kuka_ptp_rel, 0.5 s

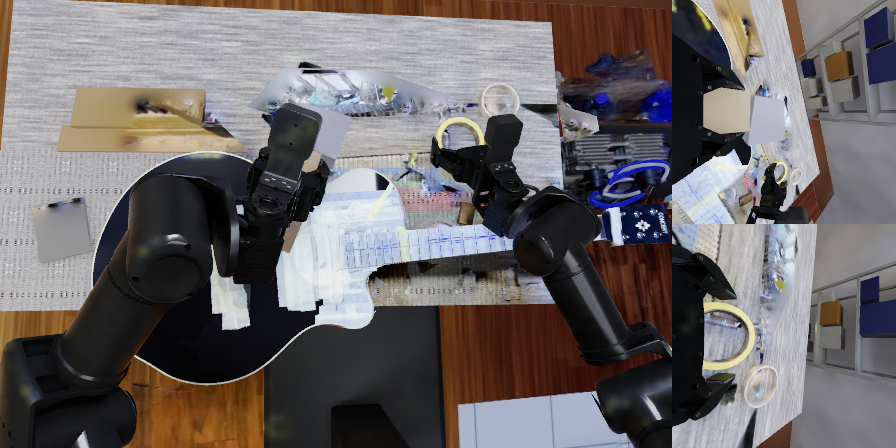R joints -18 -20 32 -88 -42 38 -26, 583 -129 12, 77 12 -62, 15 -99 -1, 107. L joints -28 48 -21 -119 113 69 64, 468 190 213, 61 -20 -77, -32 -95 -1, 61. Camera 292 194 869, 13 -9 -99, 0 -100 9

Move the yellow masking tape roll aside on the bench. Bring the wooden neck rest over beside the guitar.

R: PTP_REL {A1 -0.36, A2 -2.88, A3 0.18, A4 -6.07, A5 -5.62, A6 3.42, A7 -4.57}
R: GRIP(107.4)
L: PTP_REL {A1 -9.42, A2 -6.16, A3 -9.96, A4 4.57, A5 -0.82, A6 1.50, A7 -1.23}
L: GRIP(39.9)
